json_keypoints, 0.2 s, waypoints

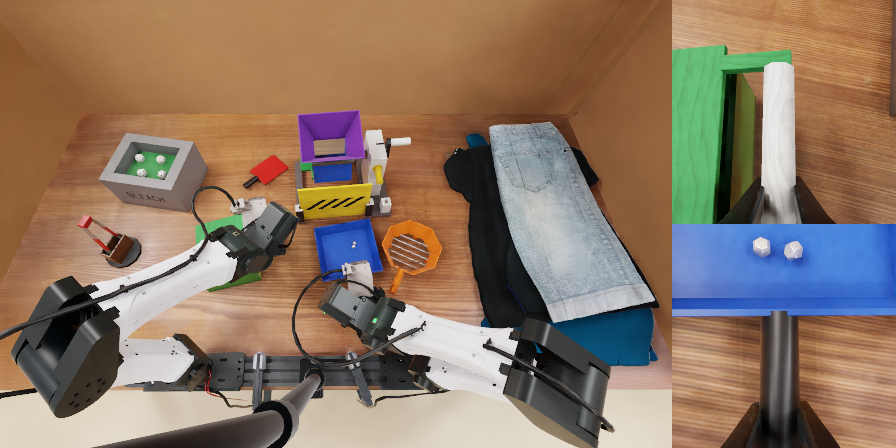R 164 -103 28, 54 7 -84, 18 -98 3, 16. L 287 124 94, 58 18 -79, 24 -97 -4, 14. Camera -48 -50 805, 46 0 -89, 0 -100 0
{"right": {"points": [98.8, -110.8, 128.6, 160.4, -84.9, 27.4, 166.8, -120.1, 28.6]}, "left": {"points": [217.2, 103.0, 189.6, 291.1, 107.7, 93.7, 282.9, 140.5, 94.9]}}

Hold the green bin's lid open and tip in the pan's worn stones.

{"right": {"points": [101.5, -105.5, 139.4, 166.9, -82.8, 41.0, 170.5, -102.5, 40.9]}, "left": {"points": [215.7, 110.7, 233.0, 292.9, 115.8, 140.2, 285.5, 144.1, 140.2]}}
